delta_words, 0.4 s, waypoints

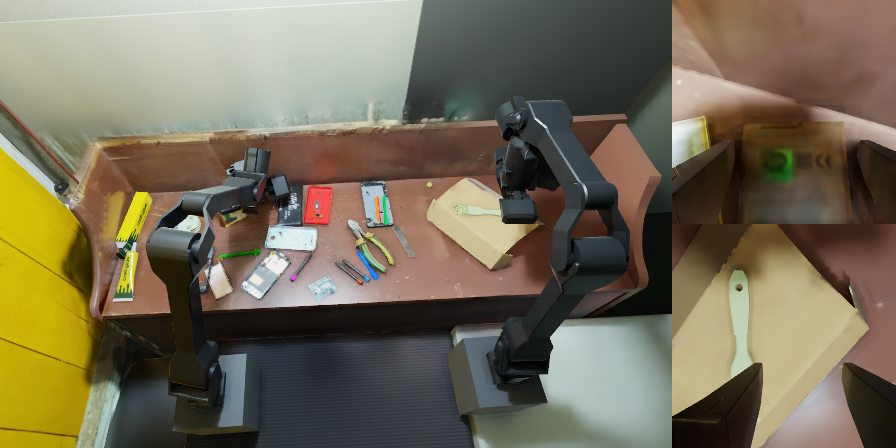R 365 696 475, 17 98 -5, -13 -2 -99, 41. L -242 840 614, -22 79 57, 94 1 35, 62. Camera 854, -2 85 52, 100 2 0

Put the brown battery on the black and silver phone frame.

R right 0 close 1 L right 0 close 53
